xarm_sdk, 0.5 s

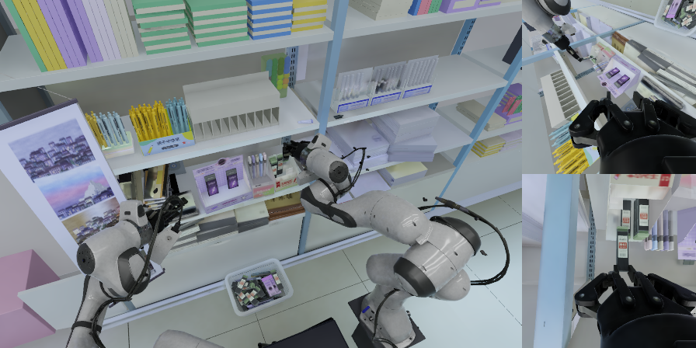R 564 -186 202, 93 3 -37, -4 100 -2, 29. L 392 288 220, 59 -68 -43, 5 57 -82, 56. Camera -306 287 1011, 66 -27 -70, -38 -93 0
right.set_servo_cartesian([563.9, -186.1, 201.8, -177.5, 68.1, -175.5])
right.set_gripper_position(274)
left.set_servo_cartesian([391.7, 287.6, 220.3, -117.9, 21.7, -150.0])
left.set_gripper_position(540)

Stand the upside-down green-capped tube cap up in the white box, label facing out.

right.set_servo_cartesian([482.4, -184.1, 221.6, -202.9, 68.8, -200.4])
right.set_gripper_position(0)
left.set_servo_cartesian([392.9, 236.3, 229.0, -118.4, 15.1, -143.7])
left.set_gripper_position(542)
